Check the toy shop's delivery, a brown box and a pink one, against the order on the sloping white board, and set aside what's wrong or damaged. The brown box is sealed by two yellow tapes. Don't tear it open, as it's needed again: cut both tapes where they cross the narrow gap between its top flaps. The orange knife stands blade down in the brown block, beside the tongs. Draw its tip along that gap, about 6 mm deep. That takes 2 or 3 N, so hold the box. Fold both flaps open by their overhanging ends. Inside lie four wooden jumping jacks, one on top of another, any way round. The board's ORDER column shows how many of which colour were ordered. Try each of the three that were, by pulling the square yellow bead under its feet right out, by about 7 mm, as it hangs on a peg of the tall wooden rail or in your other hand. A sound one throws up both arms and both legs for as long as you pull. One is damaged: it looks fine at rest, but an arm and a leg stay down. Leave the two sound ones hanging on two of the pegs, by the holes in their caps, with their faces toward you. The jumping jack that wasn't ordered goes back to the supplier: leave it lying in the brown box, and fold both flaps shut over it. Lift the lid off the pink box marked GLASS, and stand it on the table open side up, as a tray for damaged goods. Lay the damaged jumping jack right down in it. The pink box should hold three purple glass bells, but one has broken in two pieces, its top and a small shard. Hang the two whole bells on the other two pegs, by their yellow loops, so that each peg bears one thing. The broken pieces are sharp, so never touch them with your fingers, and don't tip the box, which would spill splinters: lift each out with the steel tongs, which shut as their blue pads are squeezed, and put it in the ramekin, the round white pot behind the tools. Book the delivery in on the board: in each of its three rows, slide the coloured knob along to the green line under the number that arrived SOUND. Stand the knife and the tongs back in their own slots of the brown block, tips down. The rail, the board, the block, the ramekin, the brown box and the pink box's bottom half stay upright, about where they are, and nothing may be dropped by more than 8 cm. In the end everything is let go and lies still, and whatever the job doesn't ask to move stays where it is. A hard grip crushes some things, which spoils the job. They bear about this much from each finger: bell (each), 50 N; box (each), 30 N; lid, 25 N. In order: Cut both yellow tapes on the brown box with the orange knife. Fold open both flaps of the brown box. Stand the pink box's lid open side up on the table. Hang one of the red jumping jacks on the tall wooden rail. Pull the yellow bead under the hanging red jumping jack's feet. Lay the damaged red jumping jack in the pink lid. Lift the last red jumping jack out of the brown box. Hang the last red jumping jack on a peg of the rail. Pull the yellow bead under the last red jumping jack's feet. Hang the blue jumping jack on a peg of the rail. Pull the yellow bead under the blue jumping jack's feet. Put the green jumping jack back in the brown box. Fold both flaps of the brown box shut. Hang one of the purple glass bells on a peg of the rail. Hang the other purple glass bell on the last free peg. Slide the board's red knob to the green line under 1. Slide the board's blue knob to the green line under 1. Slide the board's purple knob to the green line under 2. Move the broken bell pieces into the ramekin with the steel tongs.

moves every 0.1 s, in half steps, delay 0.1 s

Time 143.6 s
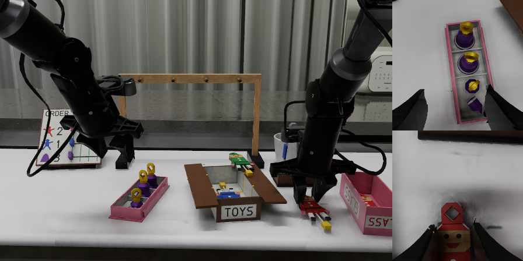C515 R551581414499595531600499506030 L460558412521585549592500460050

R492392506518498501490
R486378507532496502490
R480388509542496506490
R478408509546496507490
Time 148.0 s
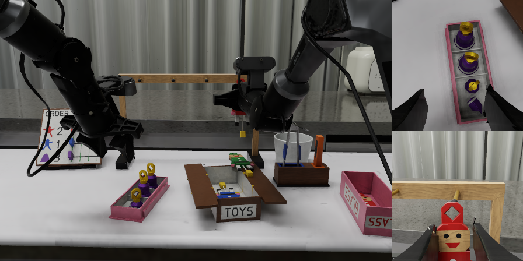C515 R524534462490496599599499510030 L460558412521585549592500460050

hold
hold
R498500504498502500490
R497500510496502500490
R495500512494502500490
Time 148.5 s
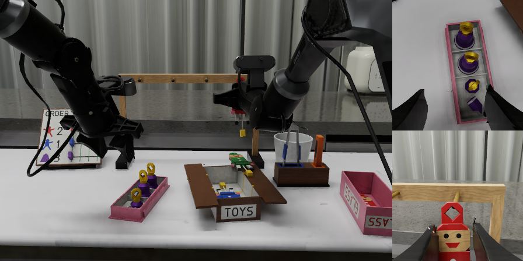C515 R524533462490495599599499510030 L460558412521585549592500460050

R495506514492502498490
R497512514490502499490
R499514516492502498490
R497518518492500498490
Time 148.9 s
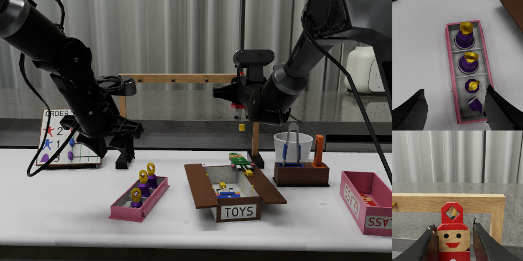C515 R524530465491495599600500509030 L460558412521585549592500460050

R497522518494500496490
R499524520492500496490
R499526520492500496490
R499528518492500496490
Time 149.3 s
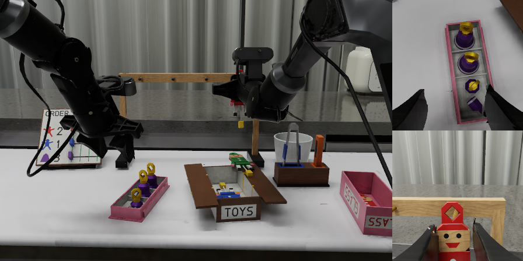C515 R524529467491495599600500509030 L460558412521585549592500460050

R499530518492500496490
R499532520492500496490
R499532520490500497490
R499534514490500497490
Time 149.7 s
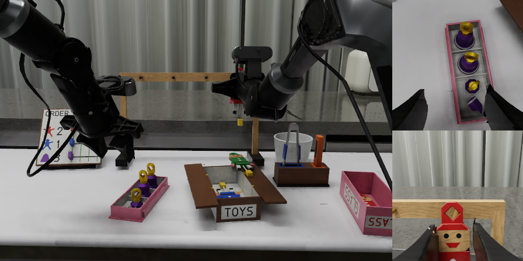C515 R524528470491494599600501509030 L460558412521585549592500460050

R498536508490500495490
R498538504490500495490
R498536504488500497490
R498538504488500497490
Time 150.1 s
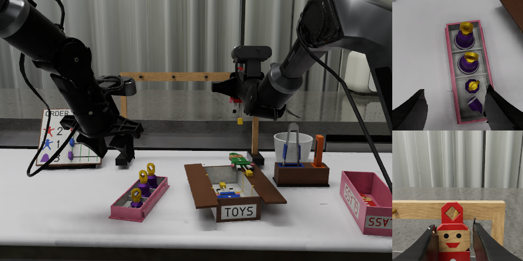C515 R524528471491493599600501509030 L460558412521585549592500460050

R498538504488500497490
R498532504490500497490
R500520502494500498490
hold
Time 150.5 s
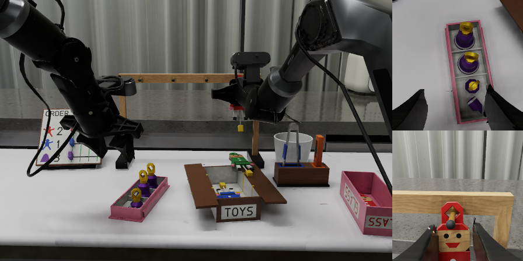C515 R524533471491499600600499509030 L460558412521585549592500460050

R498494498
R498494498
R498496498
R498496498
R498496498
R498496498
R500496498
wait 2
R500496498502500500517
R500498498500500500517
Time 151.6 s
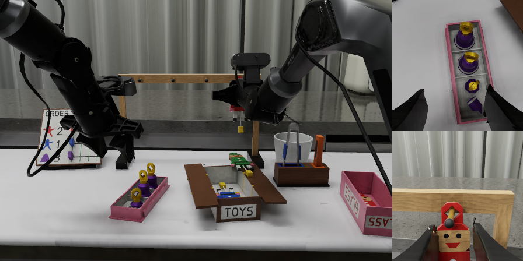C515 R524534471491499600600499509032 L460558412521585549592500460050

R500498500500500500512
R502494500
R502494500
R500494500
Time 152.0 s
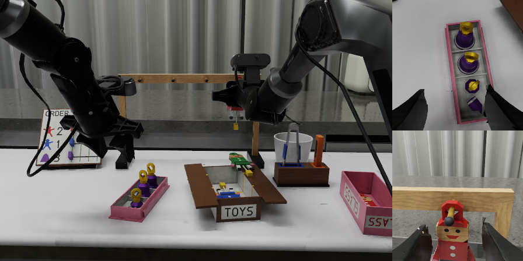C515 R524534471491500600600499509046 L460558412521585549592500460050

R497496474
R495498448502500502500
R497506438498502502492
R495514440496504500492
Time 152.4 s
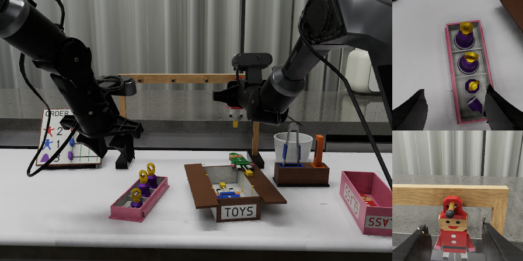C515 R524534466491500600600499509044 L460558412521585549592500460050

R496540470484510499488
R498564496474516497492
R499580512468518498495
R495588518466516498500
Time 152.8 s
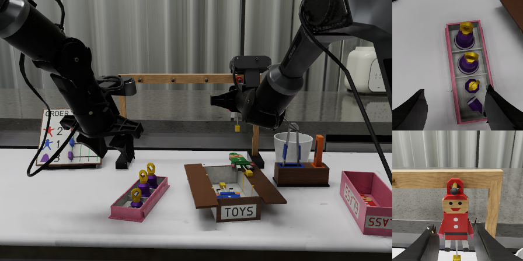C515 R524538461498507600600500502031 L460558412521585549592500460050

R495580516470512498500
R493570514474506499500
R491558513480502499500
R489550511482500499500
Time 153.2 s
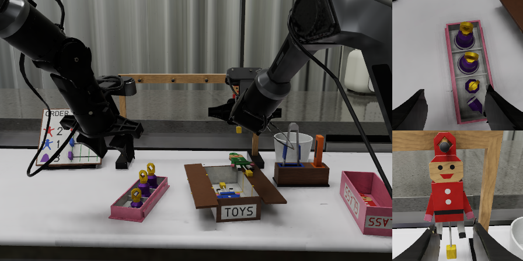C515 R525547463506521598600500494031 L460558412521585549592500460050

R488546509486498499500
R486542509486498499500
R486538507488498499500
R486536507488498499500
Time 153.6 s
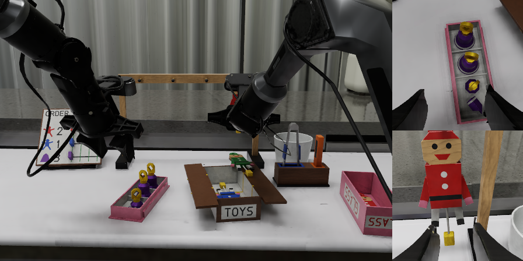C515 R525552464508526596600500492031 L460558412521585549592500460050

R486536507488496499500
R486534507490496499500
R486530505492494498500
R486524503494494498500
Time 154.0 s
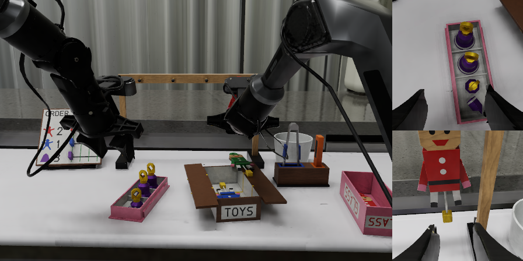C515 R525555464510530595600500490031 L460558412521585549592500460050

R486520503494494498500
R486518503494494498500
R486518503494494498500
R486518503494494498500
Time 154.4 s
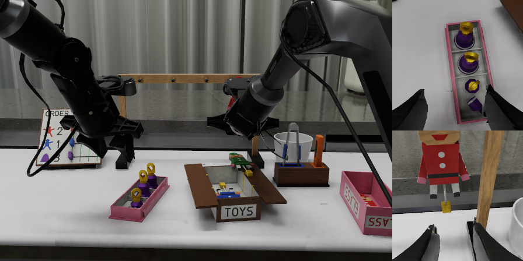C515 R525555464509530595600500490031 L460558412521585549592500460050

R488516501496494498500
R492510500
R494504500
hold
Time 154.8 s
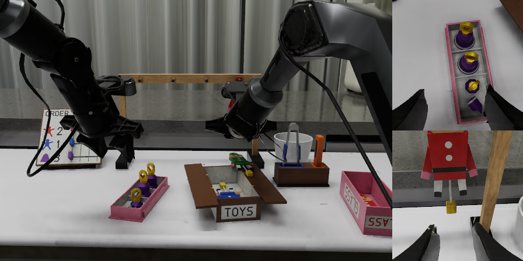C515 R524557464508532594600499492031 L460558412521585549592500460050

hold
hold
hold
hold
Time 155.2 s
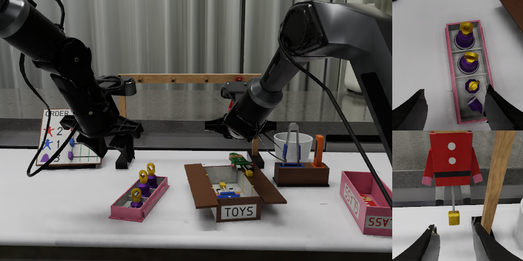C515 R524557464507532594600499493031 L460558412521585549592500460050

hold
hold
hold
hold
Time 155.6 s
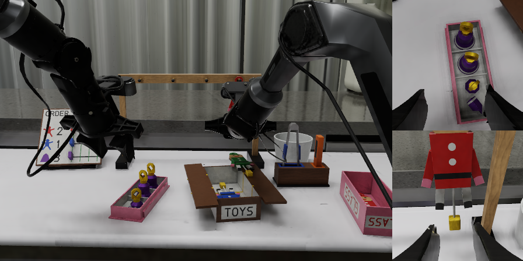C515 R524557464507532594600499493031 L460558412521585549592500460050

hold
hold
hold
hold
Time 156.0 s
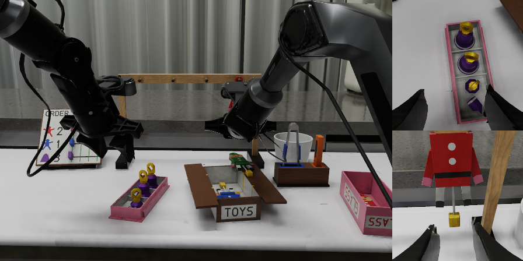C515 R524557464507532594600499493031 L460558412521585549592500460050

hold
hold
hold
hold
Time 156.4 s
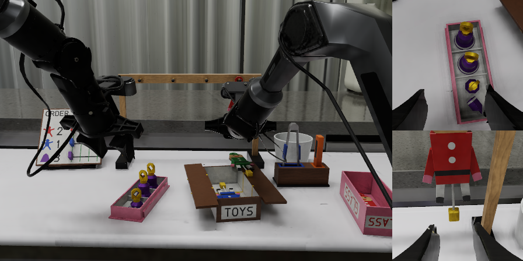C515 R524557464507532594600499493031 L460558412521585549592500460050

hold
hold
R503504516500502500500
R506510530
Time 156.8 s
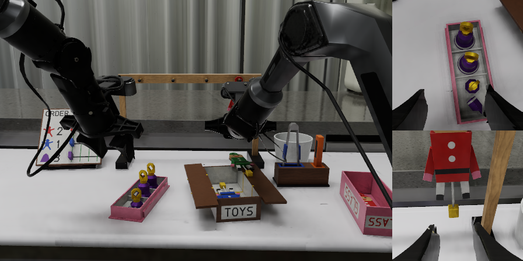C515 R523557465507532595600499493031 L460558412521585549592500460050

R508512536
R509512524
R513510521498504500500
R515506519
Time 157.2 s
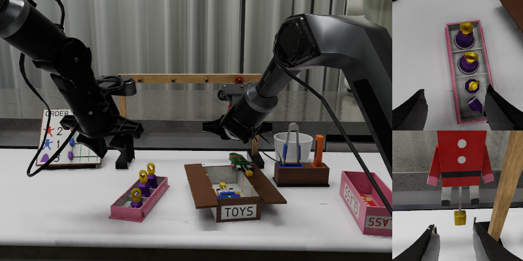C515 R522559469506531595600499494031 L460558412521585549592500460050

R513506521
R513506519
R513504519
R513504519
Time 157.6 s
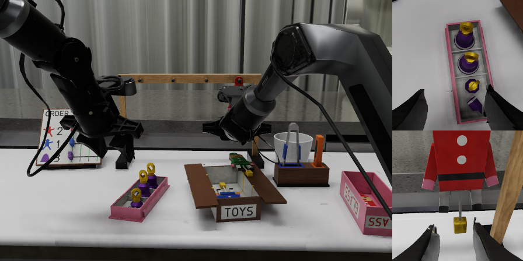C515 R522561472507531595600499493031 L460558412521585549592500460050

R513502515
R513500509
R512498505
R510496503
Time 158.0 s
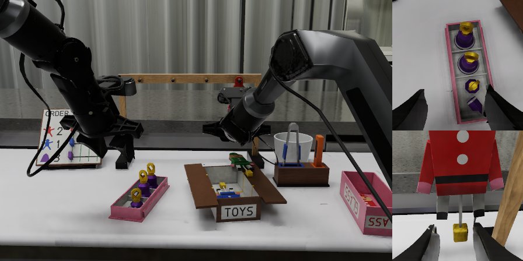C515 R523562474507532595600499493031 L460558412521585549592500460050

R510496503
R510496501
R506496502
R502496500
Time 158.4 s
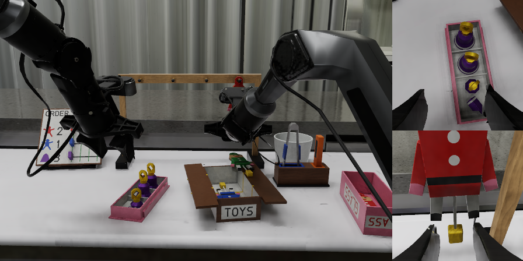C515 R524562474508532594600499492031 L460558412521585549592500460050

R500496500
R498496500
R498496500
R498496500
R498496500
R500496500
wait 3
R500498500500502500492
R500498500500502500492
R498498500500500500485
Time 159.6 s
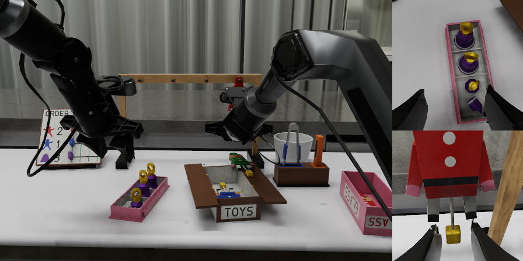C515 R524562474508532594600499492025 L460558412521585549592500460050

R498500500500500500486
R498500500500500500489
R498500500500500500492
R498500500500500500492
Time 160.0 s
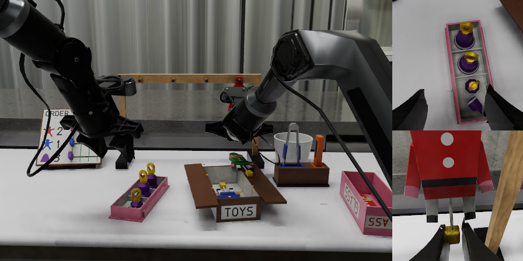C515 R524562474509532594600499491011 L460558412521585549592500460050

R498500500500500500495
hold
hold
hold
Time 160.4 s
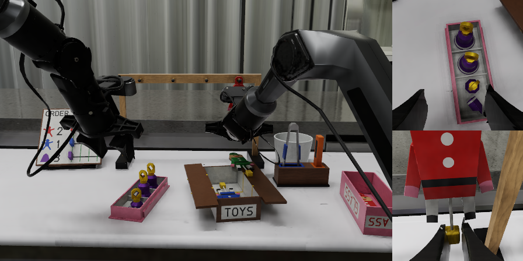C515 R524562474509532594600499491011 L460558412521585549592500460050

R500506500
R500512500
R500516500
R500520500
R500526500
R502528500
R502526500
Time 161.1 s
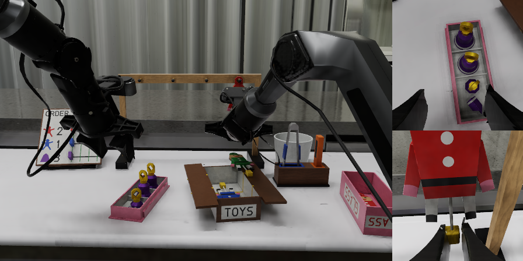C515 R524562475508532594600500491011 L460558412521585549592500460050

R502526498
R502526498
R502526498
R502526498
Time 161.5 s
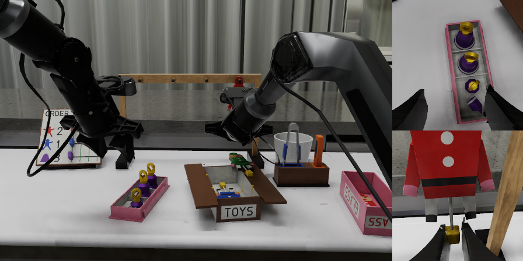C515 R524562475508531595600500491011 L460558412521585549592500460050

R502526498
R502522498
R500518496
R500512498
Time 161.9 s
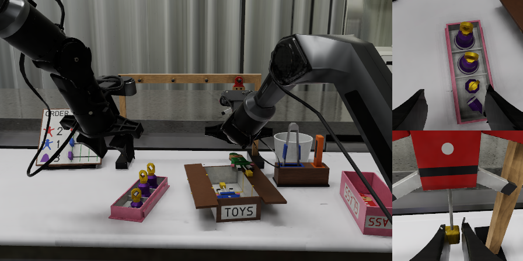C515 R524563475509531595600499491011 L460558412521585549592500460050

R500510498
R500510498
R500508498
R500508498
R500508498
R500508498
R500508498
R500508498
R500506498
R500506498
R500506498
R500506498
R500506498
R500504498
R500504498
R500506498
R500504498
R500504498
R500504498
R500504500
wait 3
R500490498
R500476498
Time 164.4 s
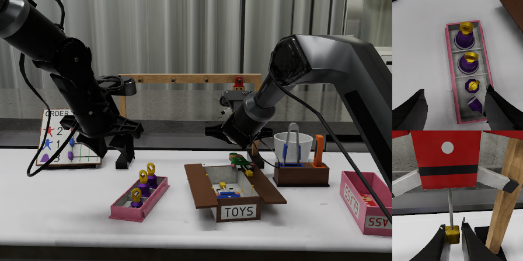C515 R524563475509531595600499491011 L460558412521585549592500460050

R498478498500498500520
R498480500500498502520
R498476502504500502513
R499454510510502501500
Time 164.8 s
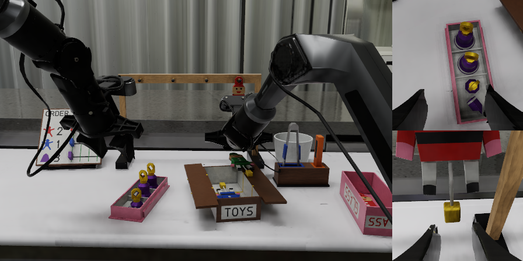C515 R524569472508538592600498492030 L460558412521585549592500460050

R501440514514502501500
R503438516514502501500
R495432482514500501500
R489430449512500501500
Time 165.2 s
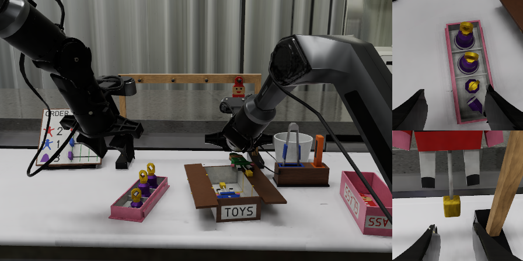C515 R524568472508537593600498492030 L460558412521585549592500460050

R490442422499490510510
R485460411485478517510
R481474407469470524505
R481482405459468526500
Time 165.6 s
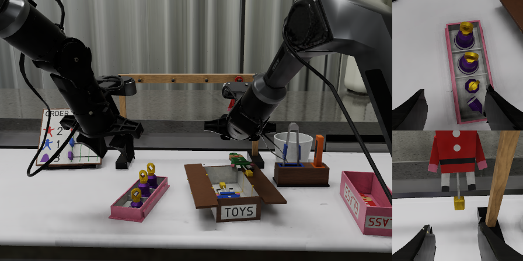C515 R522558460499540592600504499039 L460558412521585549592500460050

R482494399451470521500
R482502391445472515500
R476516393444476507500
R486524421456488500500
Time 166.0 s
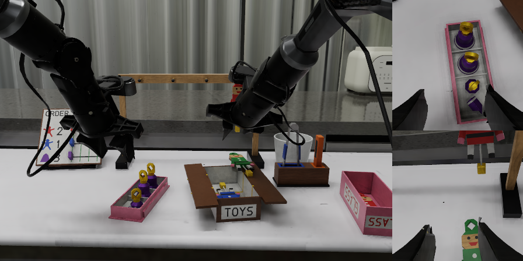C515 R517553444478559578597517514039 L460558412521585549592500460050

R489536416452494493500
R489548410447496483500
R482556399441496475500
R485560405444500465500
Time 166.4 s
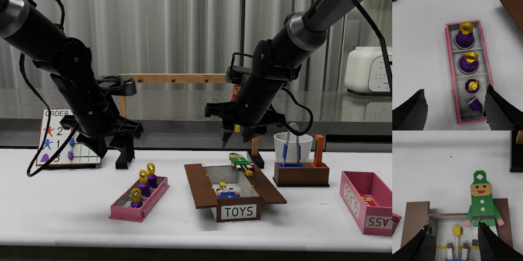C515 R515557428479580556598514515039 L460558412521585549592500460050

R489564410448504459500
R497550440462504470500
R502542466475504481500
R507536484483504491500
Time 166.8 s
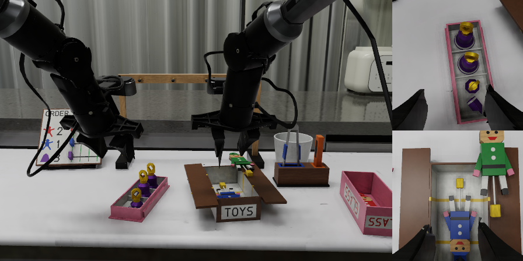C515 R513560418493591541599502514039 L460558412521585549592500460050

R507534490488504493500
R507534490488504495500
R505532490488504495500
R505526490490502497500
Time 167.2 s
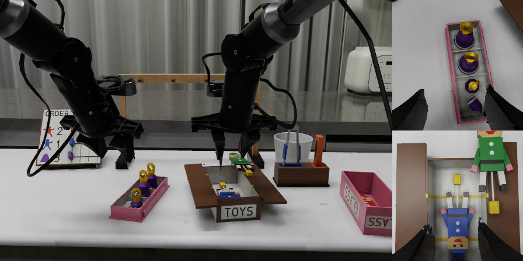C515 R514561418494592539599501513039 L460558412521585549592500460050

R504516492494502498500
R502508496
R500504496
R500504496
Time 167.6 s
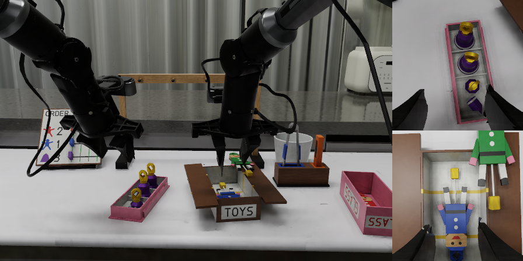C515 R514563417496593537599500512039 L460558412521585549592500460050

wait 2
R505522476
R509540453
R508538456
R501534478
R498534498506498502500
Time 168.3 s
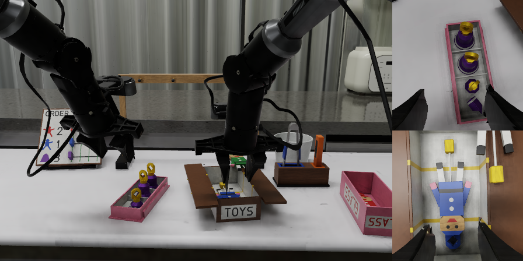C515 R516570410497594534599499511039 L460558412521585549592500460050

R496524504506498502500
R496532504
R498536502
R498538502
